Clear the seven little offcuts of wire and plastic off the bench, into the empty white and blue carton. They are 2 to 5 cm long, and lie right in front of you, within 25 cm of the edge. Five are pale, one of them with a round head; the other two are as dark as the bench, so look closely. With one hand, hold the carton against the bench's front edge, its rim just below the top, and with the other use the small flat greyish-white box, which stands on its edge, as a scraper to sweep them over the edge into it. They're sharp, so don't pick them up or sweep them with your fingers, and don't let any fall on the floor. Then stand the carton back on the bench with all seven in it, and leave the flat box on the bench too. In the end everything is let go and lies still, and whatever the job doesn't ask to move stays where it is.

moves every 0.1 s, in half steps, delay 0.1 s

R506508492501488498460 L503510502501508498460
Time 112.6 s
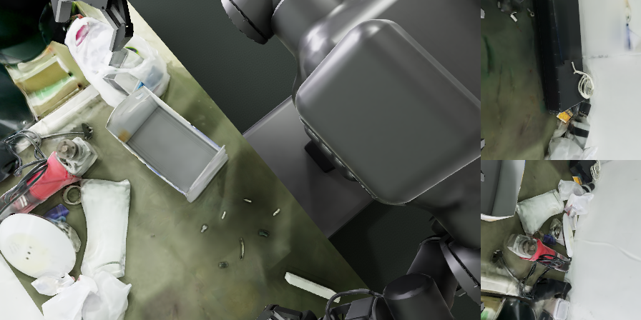C580 R434649329461559429412500548107e514666376 L515681189427556461451497587107e617676246

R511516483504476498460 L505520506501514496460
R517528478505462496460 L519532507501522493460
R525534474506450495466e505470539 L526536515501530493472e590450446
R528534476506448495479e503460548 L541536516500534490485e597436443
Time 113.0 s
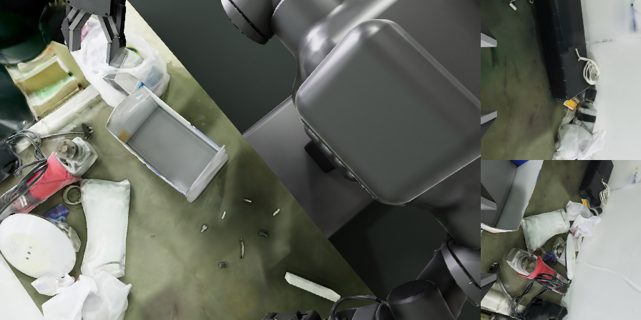C580 R437652325478560423404499527061e514665377 L516684191423558472464497593062e625672241

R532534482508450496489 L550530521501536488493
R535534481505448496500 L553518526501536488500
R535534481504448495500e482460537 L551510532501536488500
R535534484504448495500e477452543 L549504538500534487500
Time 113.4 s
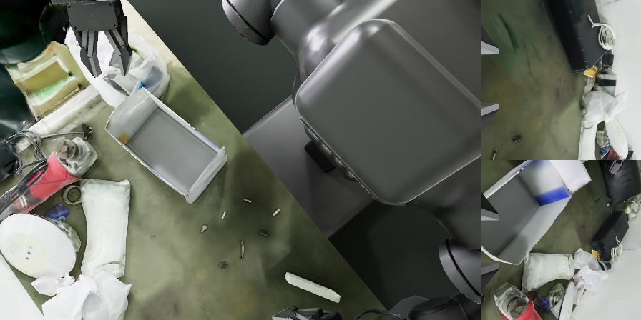C580 R444658320509563423401500488045e512659384 L525688197422563494491497600051e642659231

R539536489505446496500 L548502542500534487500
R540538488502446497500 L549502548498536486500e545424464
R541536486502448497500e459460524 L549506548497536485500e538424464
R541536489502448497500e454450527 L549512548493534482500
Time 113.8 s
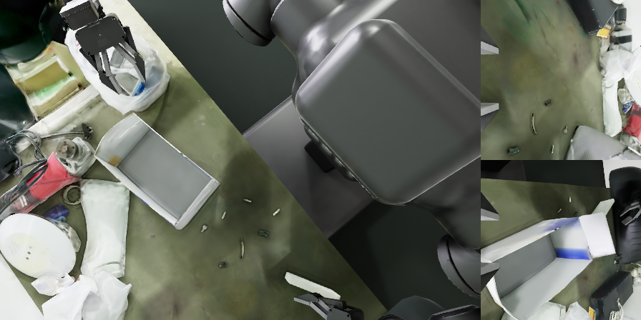C580 R453665316539564434413502451045e506652389 L535688206429569513516497599051e651645225

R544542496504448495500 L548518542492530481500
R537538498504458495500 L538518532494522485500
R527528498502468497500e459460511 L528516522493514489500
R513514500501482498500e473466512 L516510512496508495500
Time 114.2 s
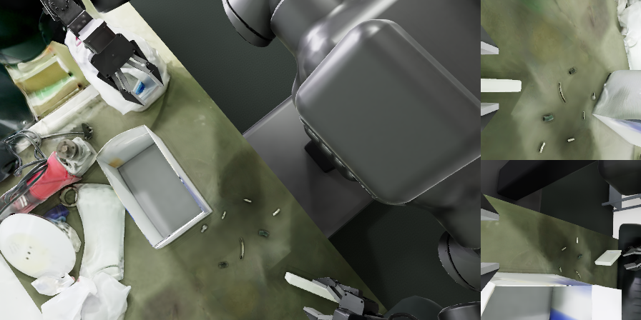C580 R461672315559564451434504425045e498645392 L543691214441578522534500594051e655634220

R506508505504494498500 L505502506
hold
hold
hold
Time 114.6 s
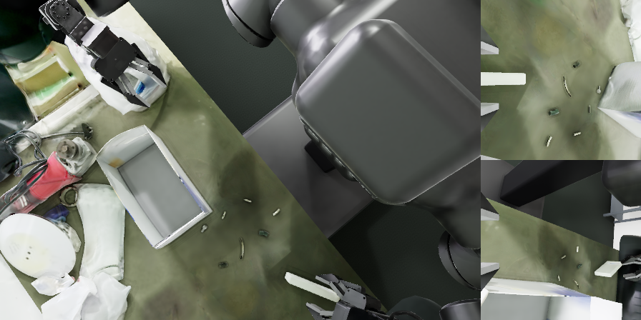C580 R462673315562564455438505422045e495641393 L544692215442579522536500593051e656633219

R500502470500510500500 L502518497
R502502438500518500500 L502534494
R506500411500524500500e473476502 L504550498
R506498391500530500500e464476497 L502554501
R514516410503522500500 L503550502
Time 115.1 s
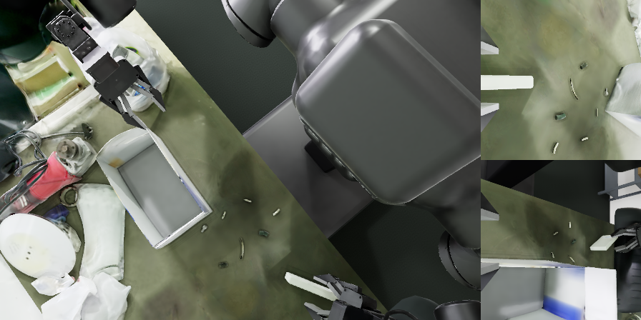C580 R461674300553564445426505433045e492640393 L544699214442579522536501593051e655632218

R515530425500516500500 L502540501
R514548453498508499500 L502532501
R516560477 L500526503
R507554491501500498480 L499514502500500500483
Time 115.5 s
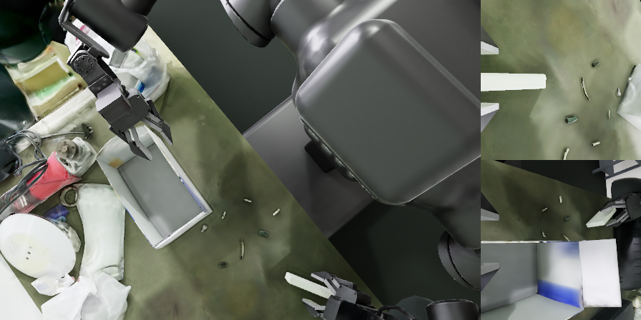C580 R464681287548564440419505441045e488640390 L545706214442579522536500593051e654633216

R502540497501500498480 L500504500500500500483
R498518499500500500462 L500500500500500500460
R498504499500500500471 L500502500500500500463
R497498498499500502485 L500502500500500500476
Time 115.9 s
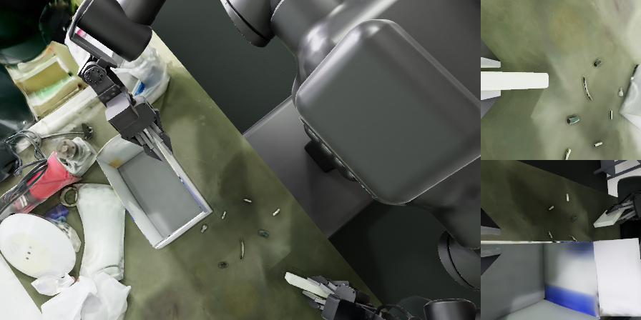C580 R465688287548564440419506441009e488642390 L545707214442579523537500593019e654634216

R501502498 L501502498498500499487
L500502500500500500487
L500502500500500500487
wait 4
R498476506 L500482500
R497454513 L498464499
R518458539 L478456503500504500490
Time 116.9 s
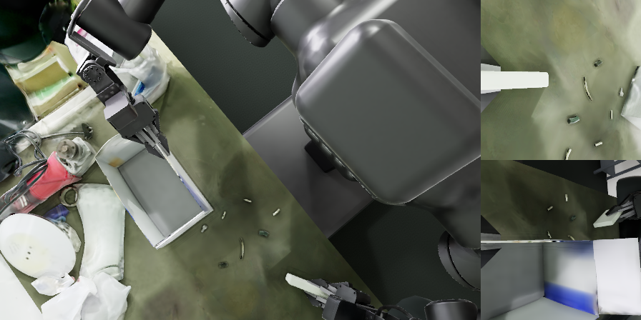C580 R465685287548564440419506441003e490642391 L545706214443579523537500593014e653634215

R541474567499498502497 L462458503500508500490
R561492588500496500497 L431472505498516503490
R565498596 L408488507498520503490
R569502597501498498497 L402498505499522502490
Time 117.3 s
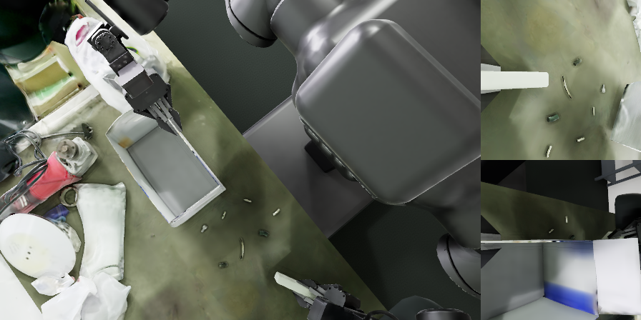C580 R474681301549564441421504439003e505639397 L535700215445579527543499590014e646637206

R572502596501496498497 L400498501499522502490
R575502593 L399498503499522502490
R577502590 L397496506498522503490
R584502588e606420506 L395496508499520504490
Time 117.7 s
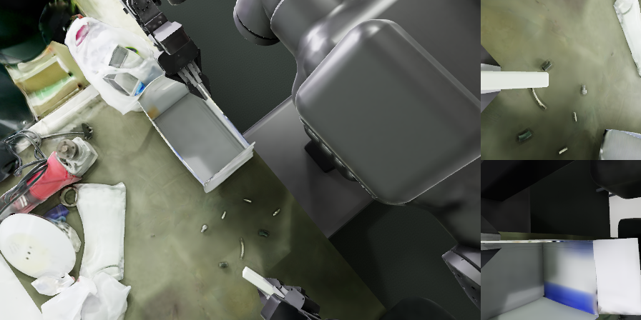C580 R489681320551564442423504437003e530633400 L516701216450579535556499583014e624646191

R586500584e592404503 L397496509500520503490
R591500585 L403498508500520500490
R589502584 L408498507499520502490
R587508580e560424481 L435510505499514502490
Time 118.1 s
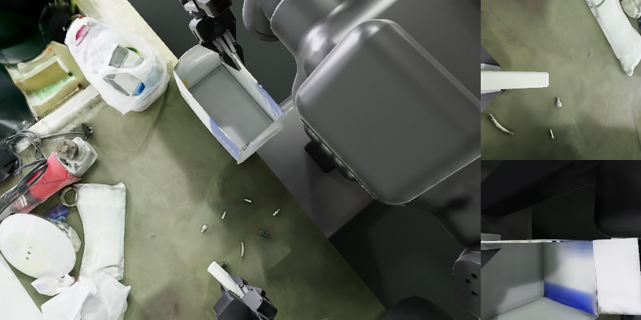C580 R507681337551564442423504436003e550618399 L497701218455579542568500573014e604654188

R586514579e539424485 L460524502500508500490
R556552551 L483530502
R520592520 L493528502
R500606500e459562514 L500520503
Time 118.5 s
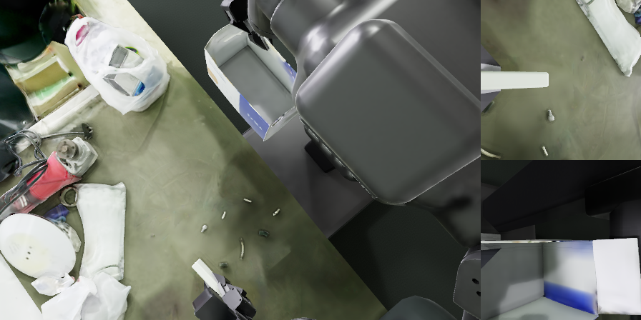C580 R521689350551565443422506437003e557611396 L489705218457579544572500570014e595656188

R495606496e452562513 L502516504
R506604492 L500508503
R509604482 L500504503
R527576452498498499497 L500504503
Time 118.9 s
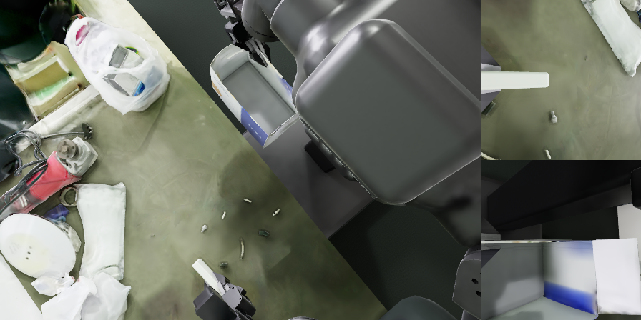C580 R522712349551564443423506437003e552625396 L489707218457579544572500570014e595657189

R545550426501498498497 L500504503
R554526410e523508483 L500504503
R557512407500500497497e519496492 L500504503
R567506413 L500504503
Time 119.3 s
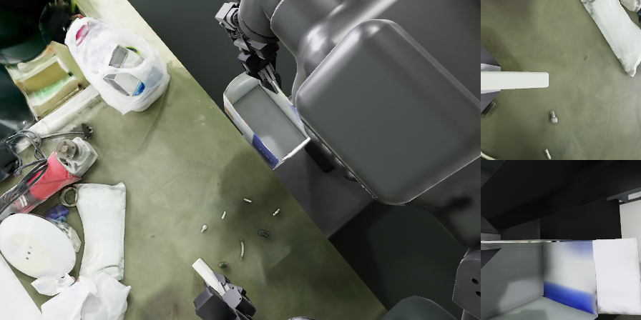C580 R531722334552565444423508437003e555633391 L489707218457579544572500570014e595657189

R567506410500500497498 L500504503
R564506408501502496498e514504488 L500504503
R561506405e498508499 L500504503
R558502421498496496498 L500504503
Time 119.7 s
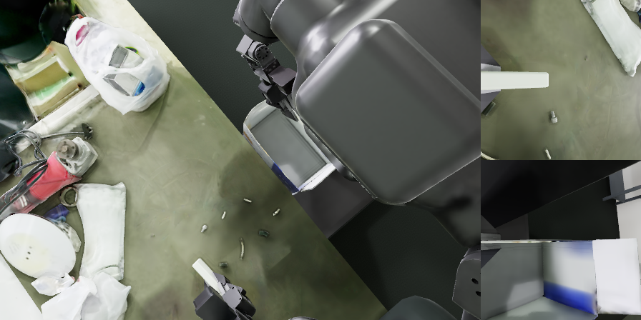C580 R545725316553565446423511437003e560634388 L489707218457579544572500570014e595657189

R546502427 L500504503
R522502439e486522499 L500504503
R508498448e469520511 L500504503
R501496476 L500504503
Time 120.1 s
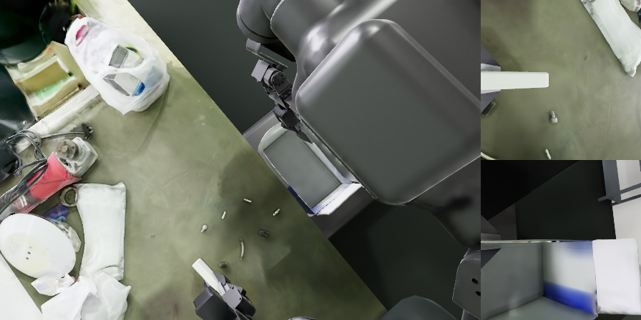C580 R553726303555564446423512437003e561636386 L489707218457579544572500570014e595657189

R500496490 L500504503
L500504503
L500504503
L500504503
L500504503
L500504503
L500504503
L500504503
L500504503
L500504503
L500504503
L500504503
R495498496501502498498 L500500503
R491496493 L500496503
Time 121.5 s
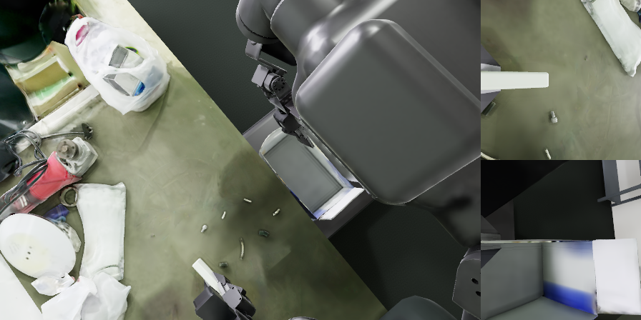C580 R553726301555564446424512436003e558638387 L489707218457579544572500570014e596657189

R490496490e472504516 L517496518
R492498491e463502522 L534498534
R498498496 L546498545
L549498548
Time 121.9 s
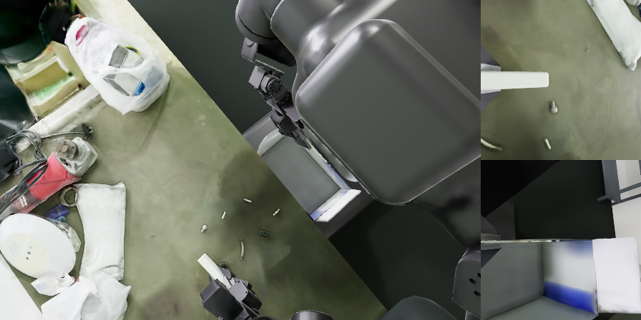C580 R551725300555564446423512437003e554639389 L494707222457579544571500570014e599657189

L550498549
Re481498511 L552498550
Re479498514 L551498552
L551498552
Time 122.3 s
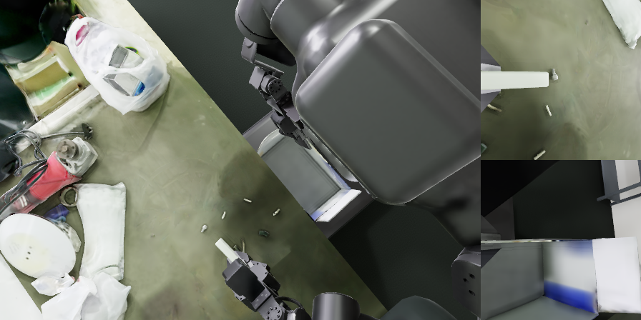C580 R551725300555564446423513437003e552639390 L503707231457579543571500570014e607657191

L549498551
L551498552
L551498552
L552498550
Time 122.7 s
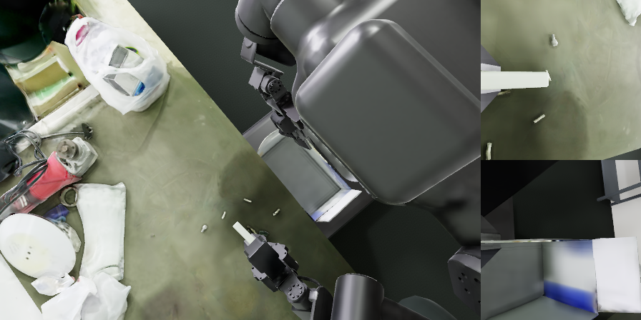C580 R551725299555564446423512437003e551639391 L513707241457579544571500570014e614657194

L552498550
Re487498507 L551498552
Re487498507 L551498552
L551498552
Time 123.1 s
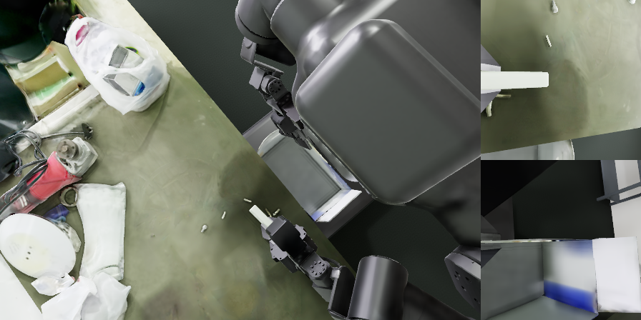C580 R551725299555563446423513437003e550639391 L523707250457579543571501570014e621655197

L552498553
L554498554
L554498554
L552498553
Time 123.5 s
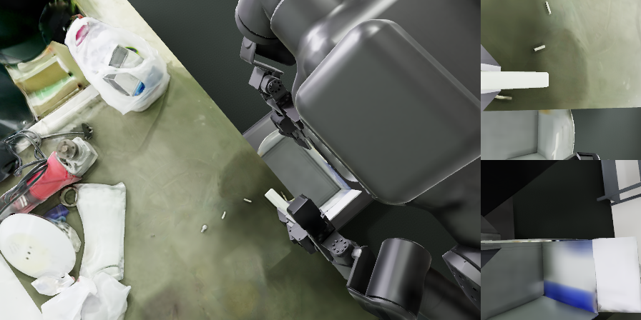C580 R551725299555564446423512437003e550639392 L532707259456579543571501570014e627653199

L549490548
L544484541
L501482506
L462484473
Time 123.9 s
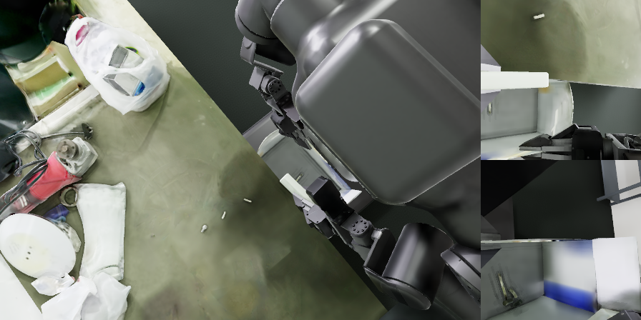C580 R551725299555563446423512437003e549639392 L541706267458579544572499570014e630652201

L419478435e447524480
L403476420e431524472
L385476416495500506490
L382480427496504505490
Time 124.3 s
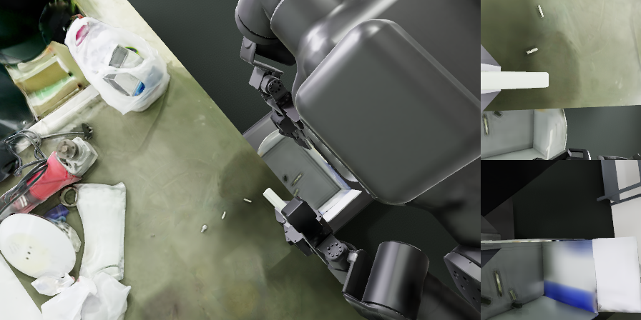C580 R551725299555564446423512437003e549639392 L527702257459579546572498569014e620656197

L377486440498508503490
L374490451498512503490
L373492455498514503490
L374492453498514503490
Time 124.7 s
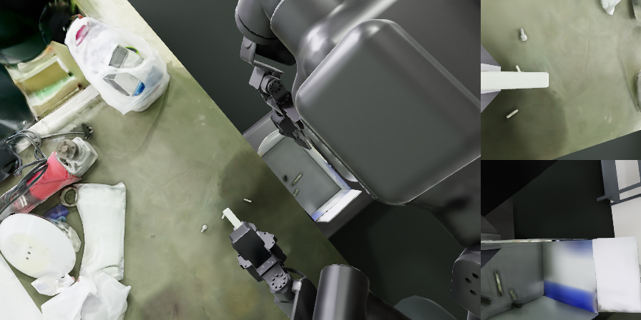C580 R551725299555564446423512437003e549639392 L503701246462579548577499563014e599660192

L385494459499512502490
L395498462497510500490
L437518477497506500490
L474538488
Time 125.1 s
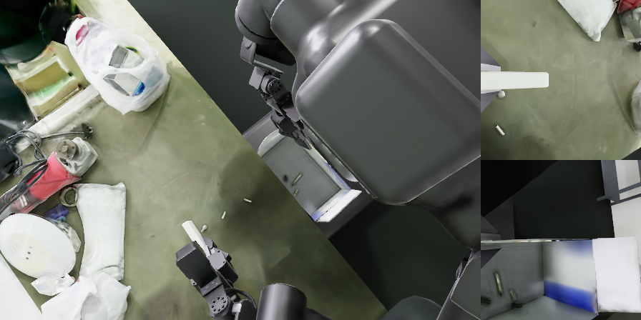C580 R551725299555564446423512437003e549639392 L481701238465579551582500557014e580658190

L496538499
L500524503
L500508503
hold
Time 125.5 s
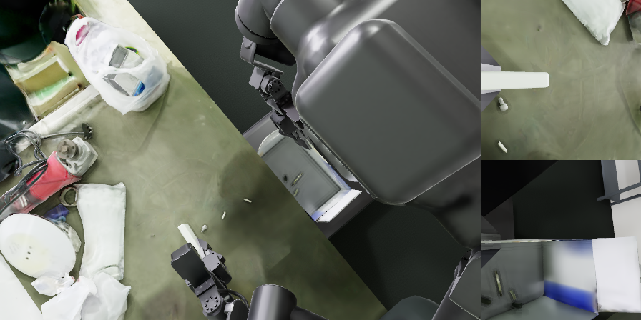C580 R551725299555564446423512437003e549639392 L479707237465579550583500556014e579658191

hold
hold
L519500515
L539500528
L555500537
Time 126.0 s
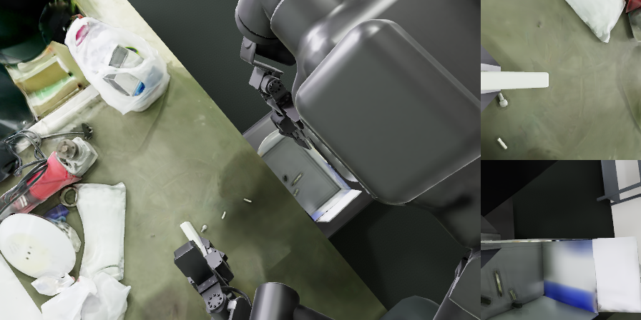C580 R551725299555564446423512437003e549639392 L482707239465579550582500557014e581659191

L558500540
L559500541
L561500542
L563500543
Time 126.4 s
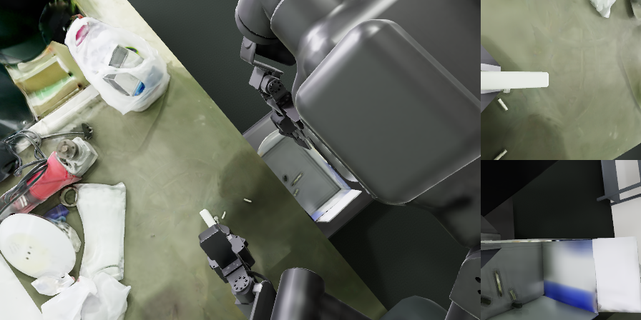C580 R551725299555564446423512437003e549639392 L493707246465579550582501557014e589660192

L563500543
L563500543
L563500543
L563498543
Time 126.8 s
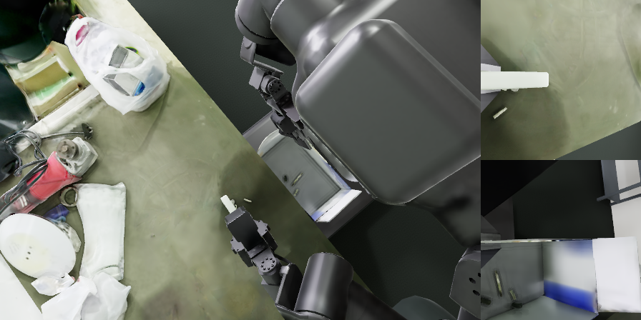C580 R551725299555564446423512437003e549639392 L505707254465579550582501557014e597661193

L563500543
L563500543
L563500543
L563500543
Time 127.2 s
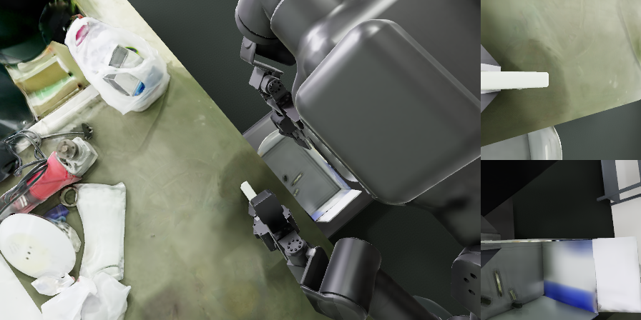C580 R551725299555564446423512437003e549639392 L516707262464579550582501557014e605661195

L564500545
L564500545
L566500546
L559492541
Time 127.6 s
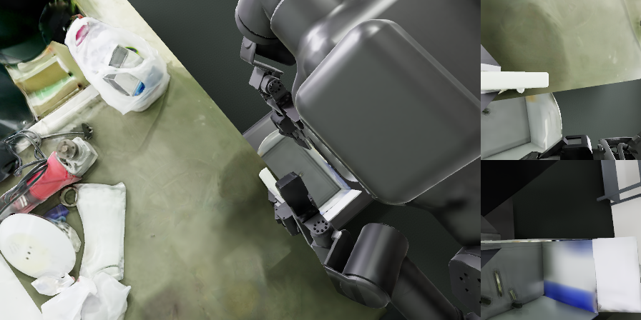C580 R551725299555564446423512437003e549639392 L528707270464579549582502557014e612661197

L553486536
L511474506
L479466478
L469470428500492503490
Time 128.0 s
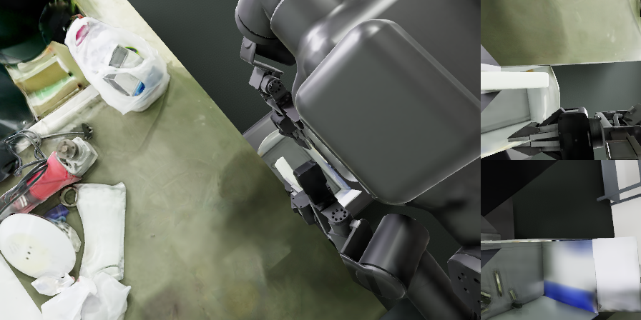C580 R551725299555564446423512437003e549639392 L535704274467579551583499556014e616659198

L484478397500484503490
L503492378497480500490
L510498376497482500490
L514502374496482499490
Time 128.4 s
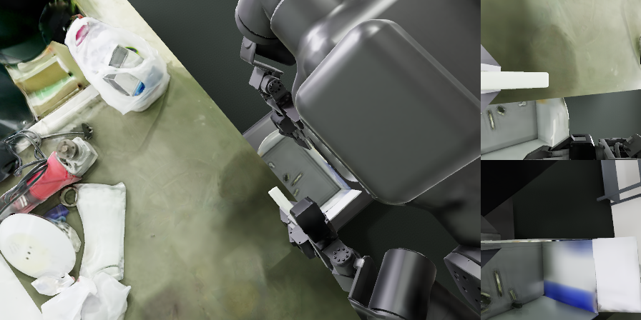C580 R551725299555564446423512437003e549639392 L532700255461578549577499563014e625647193

L514502374496480499490
L514502397496484499490
L512504416497488498490
L507502458
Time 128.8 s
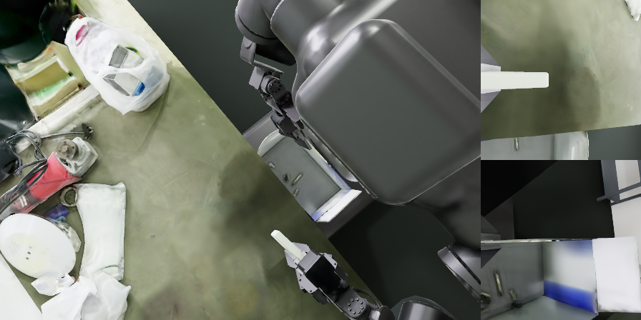C580 R551725299555564446423512437003e549639392 L534699234455578543569500572014e633625185

L505504484
hold
hold
hold
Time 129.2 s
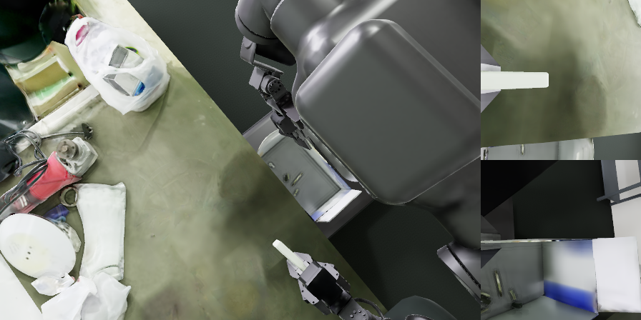C580 R551725299555564446423512437003e549638392 L535700230455579542568500574014e632618183

R513502513 L500506500
R527504524 L500514500
R517502546502498501497 L502520501
R498500564 L502522501
R466496583502498501497 L500520500
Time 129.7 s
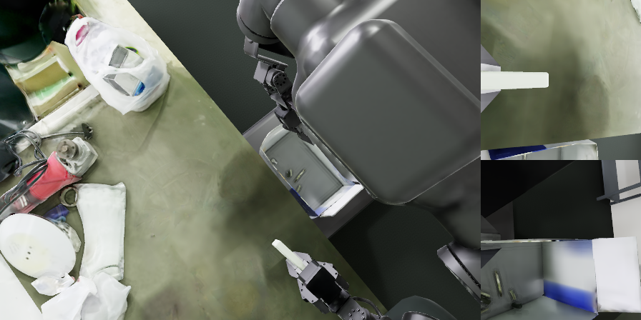C580 R553725304554563444423510437003e548634394 L535703230455579542568500573014e633621184

R447494595 L500518500
R435496601502498504497 L501514498
R435496601 L501512498
R436496602503498502497 L500510500
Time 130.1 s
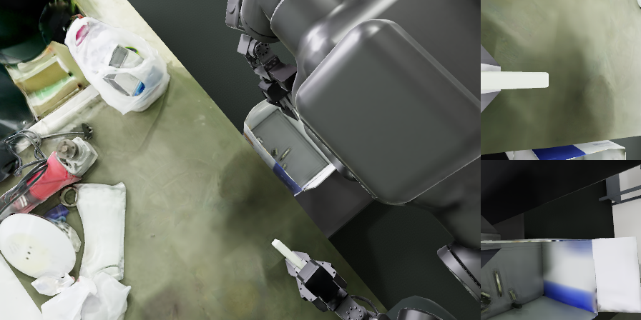C580 R541722321553563443423508437003e540626401 L535706230455579542568500574014e634625186

R435496601502498504497 L499510502
R433492600 L500506500
R436488599503500502497
R449458582
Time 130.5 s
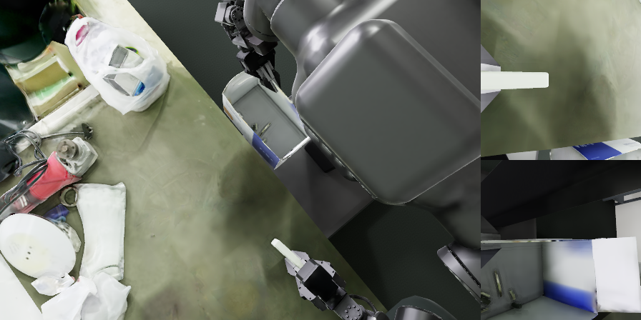C580 R527719339552563442423505437003e532618405 L535707230455579542568500573014e634627187

R461430566503500502498
R482406539
R498396522
R507388511
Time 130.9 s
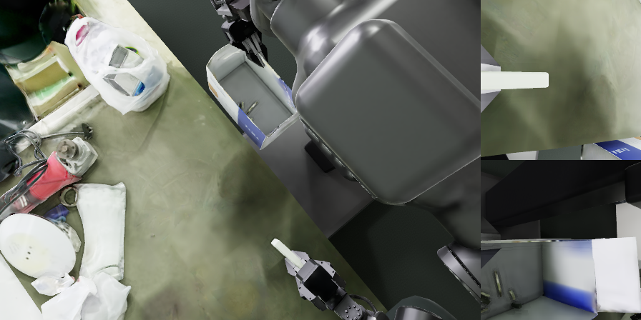C580 R520704348550564442422504437003e530605406 L535707230455579542568500574014e634627187

R505390509
R485412491e519432485
R465432473e499458492
R441466449
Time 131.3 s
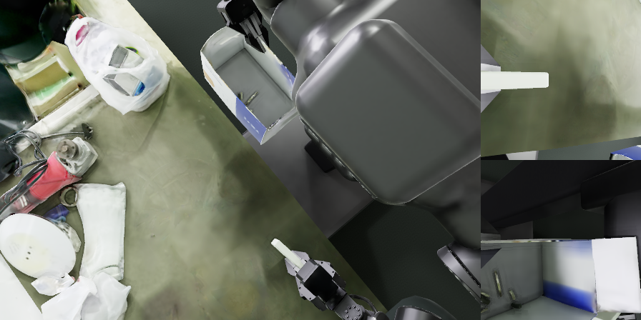C580 R517683346550564442422505438003e534590404 L535707230455579542568500574014e634627187

R428494439
R421502429
R419502428
R419500428e423556508
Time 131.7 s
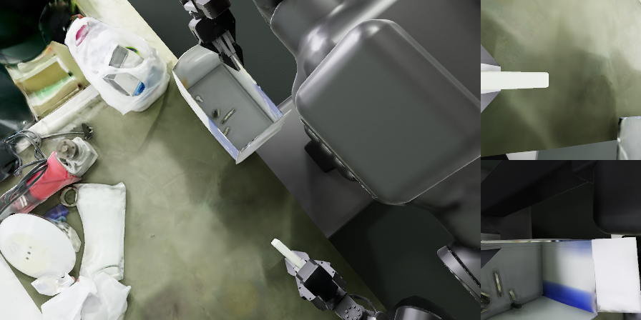C580 R502681332551564442422506438003e523593406 L535707230455579542568500574014e634627187

R418502426e420560502
R421502429
R426502435
R454520462
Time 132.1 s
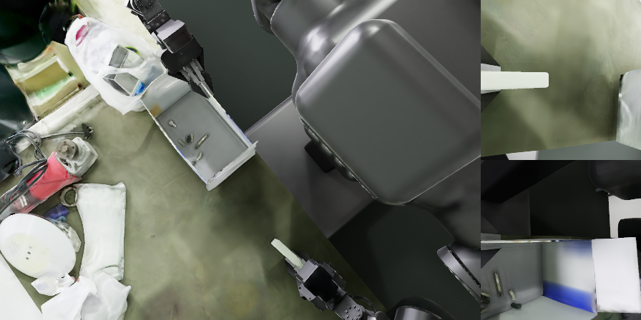C580 R487681317551564442422506437003e506603406 L535707230455579542568500574014e634627187

R477536484
R493536499
R498528503
R499516504
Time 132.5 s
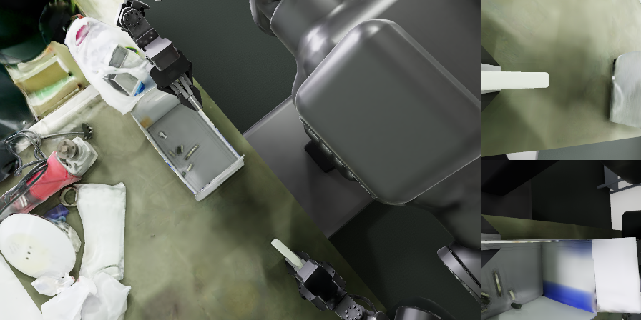C580 R482686313551564442422505437003e497606404 L535707230455579542568500574014e634627187

R499508504
R499504504
R499504504
R498504503
R498504503
R499502504
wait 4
R500500500500500500537 L500500500500500500537
R500500500500500500537 L500500500500500500537
